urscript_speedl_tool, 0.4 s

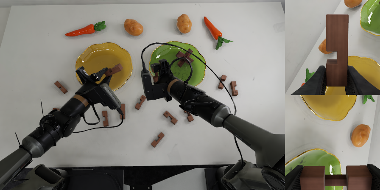R 46 670 341, -39 64 67, -18 -76 62, 61. L -119 623 320, 43 34 83, 50 68 -54, 18. Camera 850, 0 93 37, 100 0 0

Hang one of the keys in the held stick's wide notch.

speedl(in_tool([-0.078, 0.184, -0.053, -0.85, 0.29, -0.63]), a=5) # right
rq_move(128) # right
speedl(in_tool([0.166, -0.055, 0.110, 0.18, 0.65, 0.95]), a=5) # left
rq_move(250) # left
